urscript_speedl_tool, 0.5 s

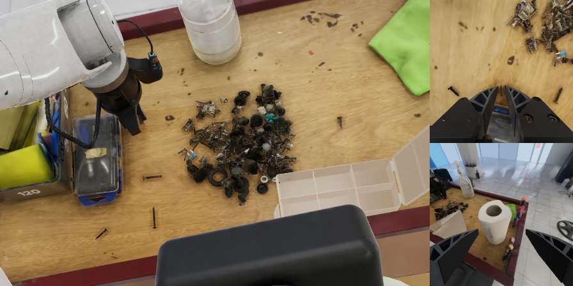R 354 637 317, -41 58 71, 86 -2 51, 89. L -278 857 436, 1 100 0, 40 0 -92, 22. Camera 869, -15 90 40, 99 16 0

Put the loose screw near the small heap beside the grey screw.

speedl(in_tool([0.000, 0.000, 0.000, 0.00, 0.00, 0.00]), a=5) # right
rq_move(2) # right
speedl(in_tool([0.000, 0.000, 0.001, 0.01, 0.00, 0.00]), a=5) # left
rq_move(241) # left
